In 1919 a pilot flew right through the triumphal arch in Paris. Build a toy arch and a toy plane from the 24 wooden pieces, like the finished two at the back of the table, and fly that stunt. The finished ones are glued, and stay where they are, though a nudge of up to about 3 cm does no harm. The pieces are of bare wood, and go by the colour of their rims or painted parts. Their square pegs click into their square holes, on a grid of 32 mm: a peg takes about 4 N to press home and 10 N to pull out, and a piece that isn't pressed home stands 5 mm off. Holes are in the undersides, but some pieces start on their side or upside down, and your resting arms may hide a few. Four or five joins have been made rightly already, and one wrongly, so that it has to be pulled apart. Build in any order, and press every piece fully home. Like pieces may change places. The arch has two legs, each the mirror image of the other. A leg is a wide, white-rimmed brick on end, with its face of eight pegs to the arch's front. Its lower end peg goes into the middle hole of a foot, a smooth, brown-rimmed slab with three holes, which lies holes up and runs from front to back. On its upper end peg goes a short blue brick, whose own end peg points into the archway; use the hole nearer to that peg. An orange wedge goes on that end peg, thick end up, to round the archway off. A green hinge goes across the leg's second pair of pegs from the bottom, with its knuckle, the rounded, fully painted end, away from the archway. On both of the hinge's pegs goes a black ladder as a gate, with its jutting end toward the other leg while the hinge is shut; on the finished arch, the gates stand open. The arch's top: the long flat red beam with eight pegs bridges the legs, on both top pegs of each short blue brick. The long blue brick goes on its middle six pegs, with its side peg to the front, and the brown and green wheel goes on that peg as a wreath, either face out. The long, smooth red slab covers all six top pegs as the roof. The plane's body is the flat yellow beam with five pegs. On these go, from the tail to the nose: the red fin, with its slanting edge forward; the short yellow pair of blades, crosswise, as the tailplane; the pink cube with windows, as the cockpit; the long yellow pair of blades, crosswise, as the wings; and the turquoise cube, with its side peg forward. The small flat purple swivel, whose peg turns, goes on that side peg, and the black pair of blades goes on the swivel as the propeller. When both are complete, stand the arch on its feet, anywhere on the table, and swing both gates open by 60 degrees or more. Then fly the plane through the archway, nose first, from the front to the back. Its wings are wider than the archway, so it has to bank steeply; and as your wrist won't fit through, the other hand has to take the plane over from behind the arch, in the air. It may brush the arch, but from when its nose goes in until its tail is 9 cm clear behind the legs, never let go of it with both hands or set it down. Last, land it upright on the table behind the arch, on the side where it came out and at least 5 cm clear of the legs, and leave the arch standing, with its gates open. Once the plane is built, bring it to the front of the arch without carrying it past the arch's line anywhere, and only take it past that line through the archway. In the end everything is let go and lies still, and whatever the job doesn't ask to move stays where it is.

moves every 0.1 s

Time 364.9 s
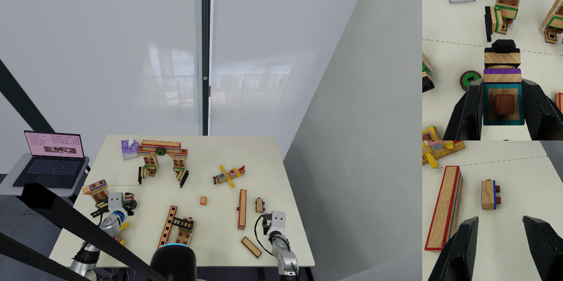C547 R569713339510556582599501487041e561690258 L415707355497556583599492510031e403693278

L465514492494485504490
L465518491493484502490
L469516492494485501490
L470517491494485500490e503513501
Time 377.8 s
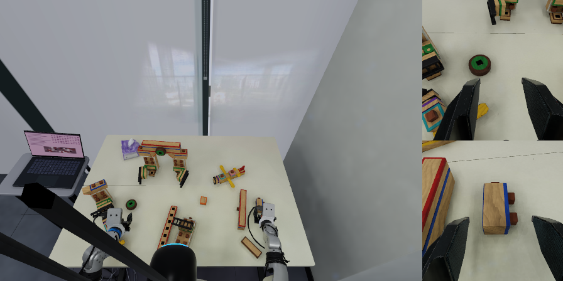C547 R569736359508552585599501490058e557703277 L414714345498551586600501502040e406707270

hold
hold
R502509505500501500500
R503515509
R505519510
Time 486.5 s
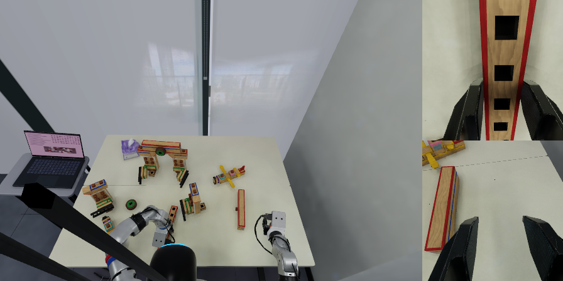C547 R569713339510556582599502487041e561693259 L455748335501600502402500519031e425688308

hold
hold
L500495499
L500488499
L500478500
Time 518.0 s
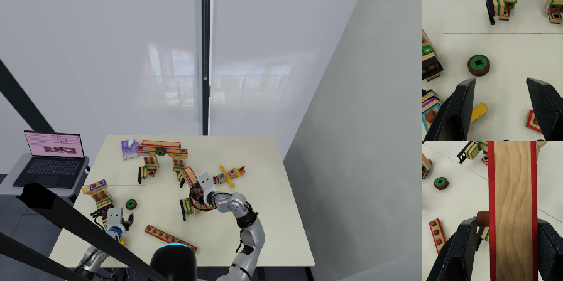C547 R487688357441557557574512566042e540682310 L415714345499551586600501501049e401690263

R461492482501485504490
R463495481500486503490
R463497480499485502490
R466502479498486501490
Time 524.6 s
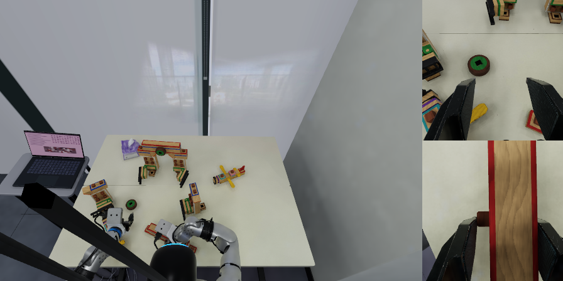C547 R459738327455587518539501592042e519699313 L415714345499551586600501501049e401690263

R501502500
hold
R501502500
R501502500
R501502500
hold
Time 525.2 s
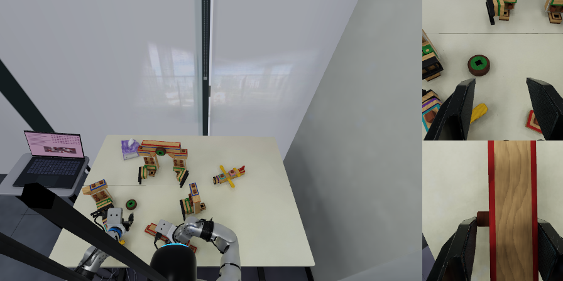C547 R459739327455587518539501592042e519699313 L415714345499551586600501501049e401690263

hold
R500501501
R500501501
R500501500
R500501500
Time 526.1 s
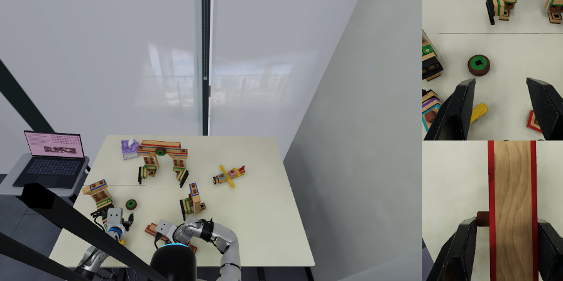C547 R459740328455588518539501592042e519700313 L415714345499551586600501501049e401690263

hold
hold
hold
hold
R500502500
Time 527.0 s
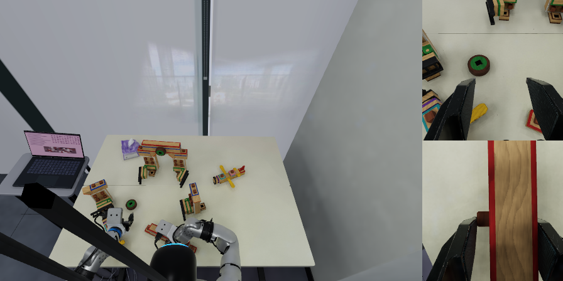C547 R459740328455587519539501592042e519700313 L415714345499551586600501501049e401690263

R511519495497500494490
R511520495497500494490
R512521495497500493490
R512520495497501493490
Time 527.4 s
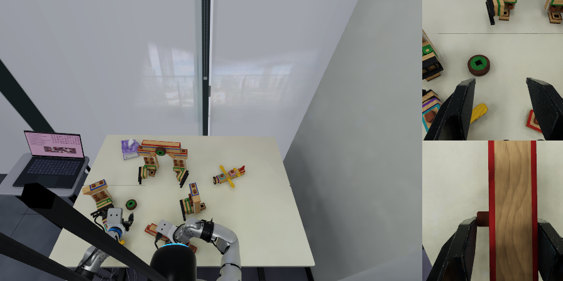C547 R459741328454587518539502592042e519700313 L415714345499551586600501501049e401690263

R513520495497501493490
R512518495497501493490
R512518495497501494490
R507511497499501496490
R502504499500500498490
R501499499500500499490
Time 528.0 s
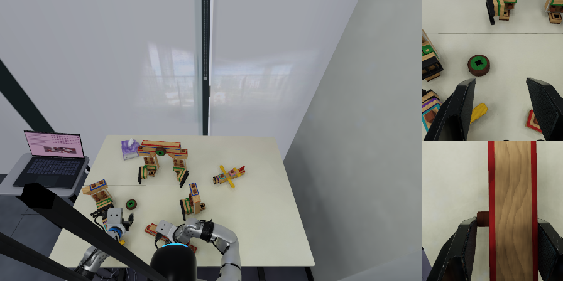C547 R459741328454587518539501592042e519700313 L415714345499551586600501501049e401690263

R499495500500500500490
R501499498
R502501499
R501501499
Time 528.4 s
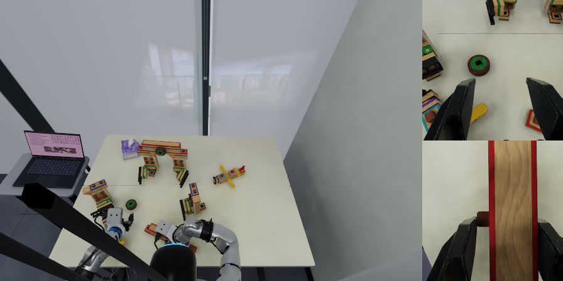C547 R459740328455587519539500592042e518700313 L415714345499551586600501501049e401690263

R502501499
R502501499
R502501499
R501501499
hold
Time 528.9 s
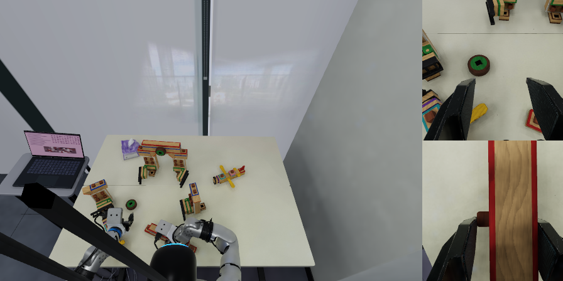C547 R459740328455587519539501592042e518700313 L415714345499551586600501501049e401690263

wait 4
R501502499
R502503499
R505508499499500498490
R508513498499500496490
R511518497498501494490
R512522495497501494490
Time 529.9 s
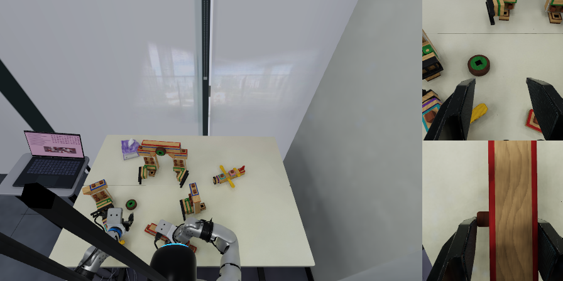C547 R459741328455587518539501592042e519700313 L415714345499551586600501501049e401690263

R513523494497501493490
R515526494496501492490
R514524494496500493490
R514522494497500493490
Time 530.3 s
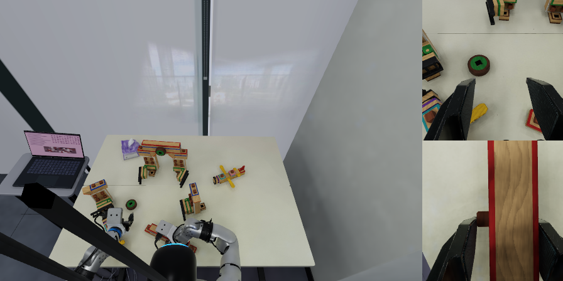C547 R459742328455588518540502592042e519700313 L415714345499551586600501501049e401690263

R513519494497500494490
R500500500500500500490
R500500500500500500490
hold
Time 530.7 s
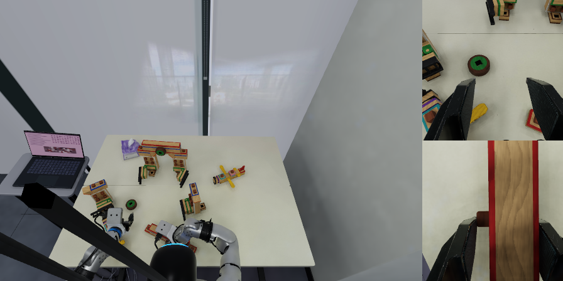C547 R459742328456588518539501592042e518700313 L415714345499551586600501501049e401690263

R502503499
R502503499
R502503498
R502503499
R502503498
R502503499
R502503499
R502504499
R501505499
R502505499500500499514
R502505498499500499510
R501505498499500499508
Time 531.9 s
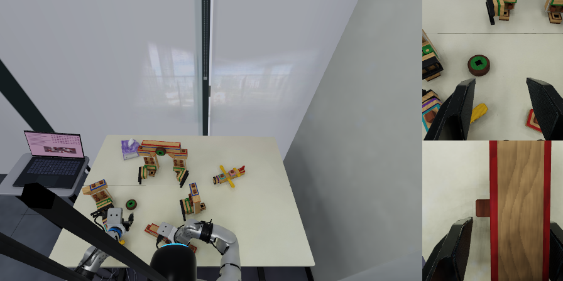C547 R461745327459590515539502592051e519701312 L415714345499551586600501501049e401690263

R495495503502501503500
R495494504502500503500
R495495503502500503500
R498489502
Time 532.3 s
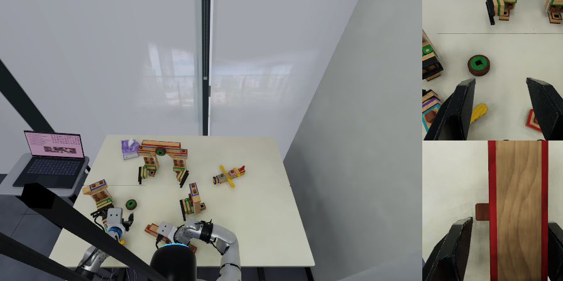C547 R460745327458589517540502592052e519701312 L415714345499551586600501501049e401690263

R501482501
R504475498
R506471495
R497466501
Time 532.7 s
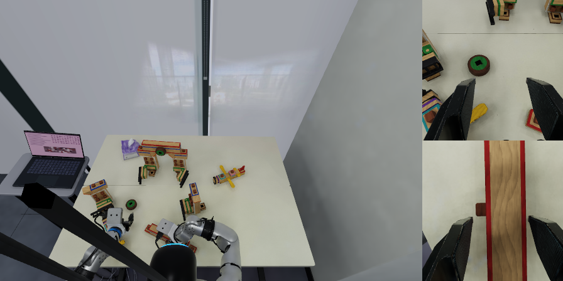C547 R461736328457588519540500592052e519697314 L415714345499551586600501501049e401690263

R488463507499499501500
R489476508
R496491502
hold
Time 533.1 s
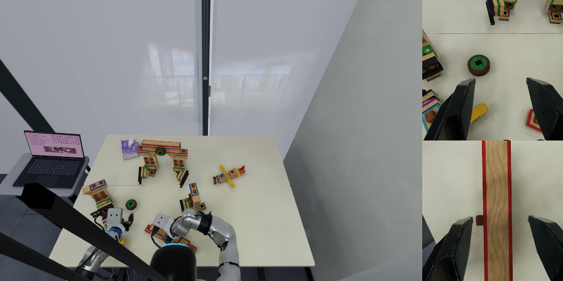C547 R458729330457588519540499592052e516692316 L415714345499551586600501501049e401690263

hold
hold
hold
hold
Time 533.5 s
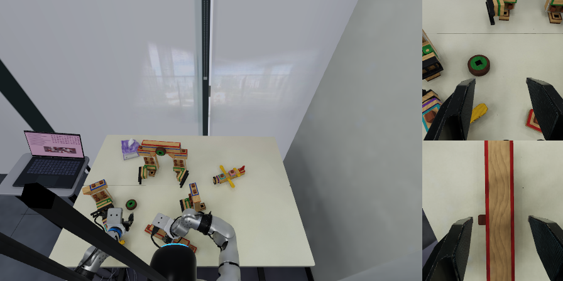C547 R458729330456588518539501592052e516692316 L415714345499551586600501501049e401690263

hold
hold
R497509502500500501500
R494516502
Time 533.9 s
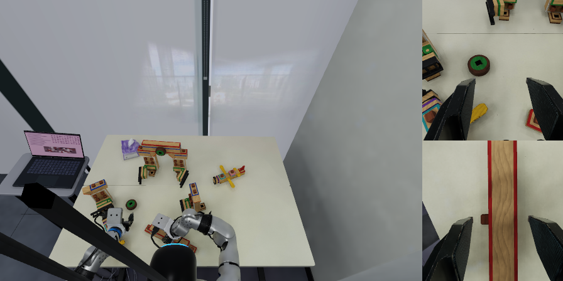C547 R457730329456588516539503592052e516692315 L415714345499551586600501501049e401690263

R494519505
R496517505
R497515504
R497513503
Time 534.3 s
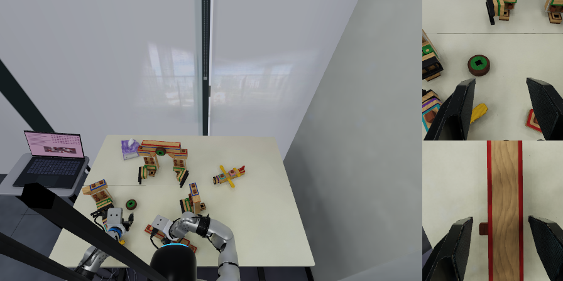C547 R456735330455588517539503592052e515695315 L415714345499551586600501501049e401690263

R498512503
R499509502
R499508502
R498508501
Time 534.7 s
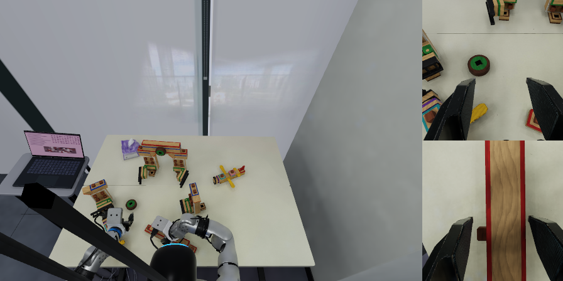C547 R455737330455588517539502592052e514696314 L415714345499551586600501501049e401690263

R498510502
R499508501
R500505501501500501460
R500503501501500501460
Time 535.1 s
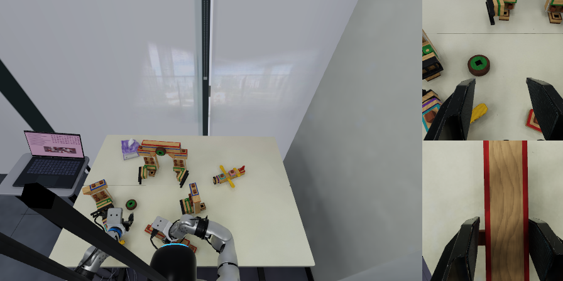C547 R455740331455588517540503592035e514697314 L415714345499551586600501501049e401690263

R499502501501500500462
R499501499501499500470
R500501500501499500470
R500501500501500500470
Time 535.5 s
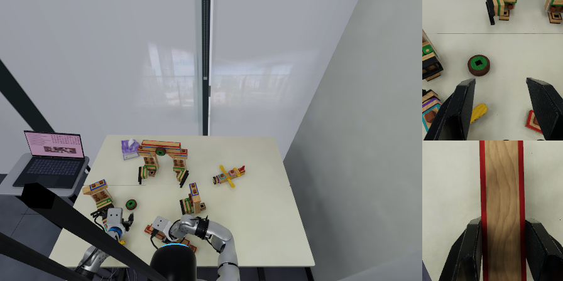C547 R455740331455588518540502592031e514697314 L415714345499551586600501501049e401690263

hold
hold
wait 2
R500495499
R500489499
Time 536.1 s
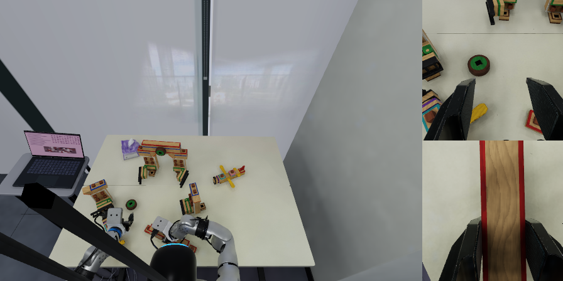C547 R455740331455588518540501592031e514697314 L415714345499551586600501501049e401690263

R500478499
R498468499
R495459502499502505490
R494455503498504509490
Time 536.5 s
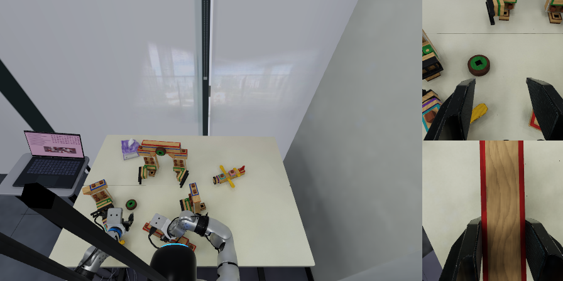C547 R454730331454587518541502591031e513694315 L415714345499551586600501501049e401690263

R495464504498505508490
R495470512502508510490 Le501507501
R494473520505512512490 Le501508501
R492470523505514518490 L499502500
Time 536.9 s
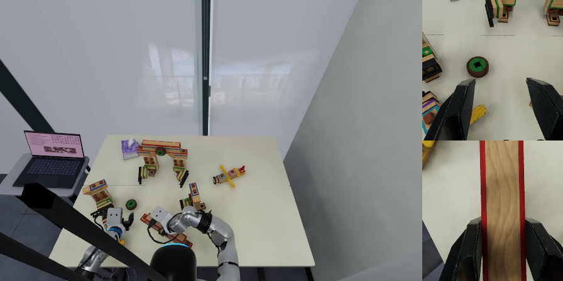C547 R453723334449582524548505588031e515692316 L415713345499550586600500501049e401692264

R490469518503513520490 L499503499
R491468513501511522490e504517495
R491465511501510523490e501519494
R494463511501509524490
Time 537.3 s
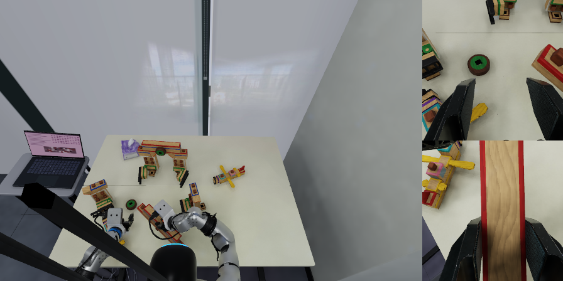C547 R450714338433567532557520580031e517698314 L415714345499552586600501501049e401692264

R495460509502508524490
R498458507502507524490
R501456505502506524490 Le501507501
R505455505503506524490e501514493 L503496502506501498532e503515498
